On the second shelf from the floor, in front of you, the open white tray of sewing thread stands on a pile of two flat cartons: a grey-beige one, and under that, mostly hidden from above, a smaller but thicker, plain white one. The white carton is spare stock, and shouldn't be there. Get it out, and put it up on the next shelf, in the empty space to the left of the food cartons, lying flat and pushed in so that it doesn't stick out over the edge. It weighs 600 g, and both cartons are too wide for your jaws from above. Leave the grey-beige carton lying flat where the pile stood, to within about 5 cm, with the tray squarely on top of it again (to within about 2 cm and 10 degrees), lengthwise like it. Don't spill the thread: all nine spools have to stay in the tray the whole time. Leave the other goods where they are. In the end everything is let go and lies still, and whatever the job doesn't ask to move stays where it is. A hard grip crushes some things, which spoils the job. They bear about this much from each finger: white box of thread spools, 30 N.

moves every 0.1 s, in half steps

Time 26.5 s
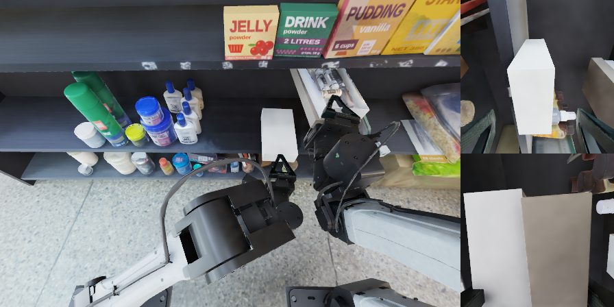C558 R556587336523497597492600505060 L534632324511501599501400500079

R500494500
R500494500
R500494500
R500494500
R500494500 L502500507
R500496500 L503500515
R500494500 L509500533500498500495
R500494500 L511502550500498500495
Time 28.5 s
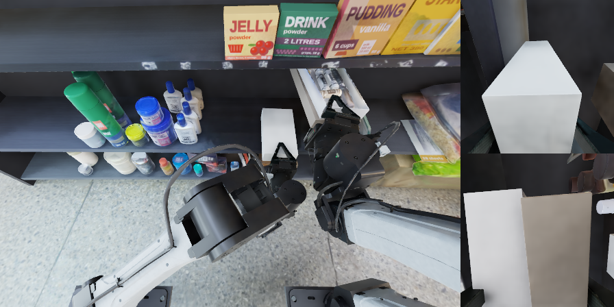C558 R556587336523497597492600505060 L537633337508501600501400501049

R500496500 L500500500501504498460
R500496500 L500502500500504500460
R500496500 L500502500500504500460
R500496500 L500502500500504500460
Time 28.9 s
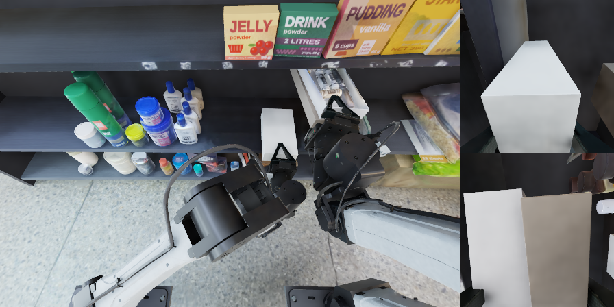C558 R556587336523497597492600505060 L537633337508501600501400501045

R500496500 L501496498
R500496500 L500492497
R500496500 L498478496503502497490
R500496500 L497466495
R500496500 L495454493504502495490
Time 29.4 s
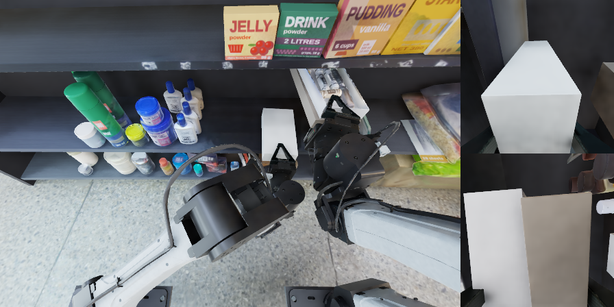C558 R556587336523497597492600505060 L537633337510500599501400500045

R500496500 L493442492503500493490
R500496500 L494438495505498494490
R500496500 L495432496506496492490
R500496500 L498434499506496492490
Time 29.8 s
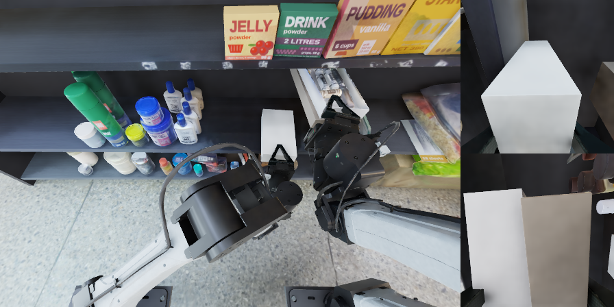C558 R556587336523497597492600505060 L536632336512501599501400501045

R500496500 L498434499506496492490
R500496500 L499434502506494492490
R500496500 L499434502506494492490
R500496500 L500434503506494492490
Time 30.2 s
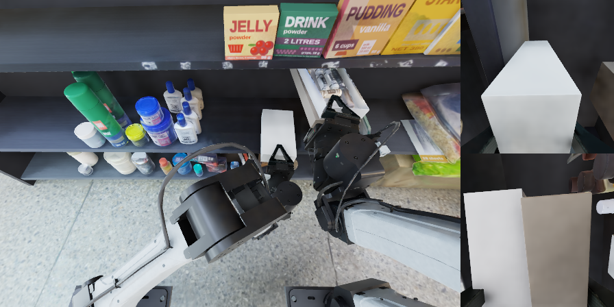C558 R556587336523497597492600505060 L536632336512502599501400501045

R500496500 L500436503506494492490
R500496500 L500438503508494491490
R500494500 L500440503509494489490
R500496500 L500444503510496488490
